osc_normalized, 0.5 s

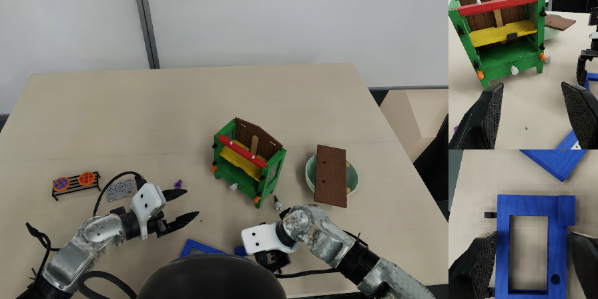R 239 -88 17, -12 49 -86, 97 25 0, 58. L 306 56 144, 50 -84 -22, -87 -49 -7, 49. Camera 19 2 671, 63 -3 -78, -2 -100 2

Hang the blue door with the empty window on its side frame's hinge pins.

[0.015, 0.009, 0.160, -0.009, -0.111, 0.053, 0.57, -0.136, -0.181, 0.048, 0.000, 0.007, 0.003, 0.38]
